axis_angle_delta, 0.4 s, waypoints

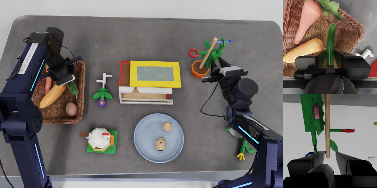R 472 -298 195, 97 21 -9, -21 98 0, 26. L 449 285 89, 8 -3 -100, 53 -84 6, 20. Camera 11 10 865, 43 -3 -90, 0 -100 4

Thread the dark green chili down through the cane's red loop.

right position: -8.2 8.6 0.7; rotation: -0.14 0.79 0.60 31.7; gripper: 3.5
left position: -4.3 -9.0 5.7; rotation: -0.61 -0.68 0.40 22.9; gripper: 1.3
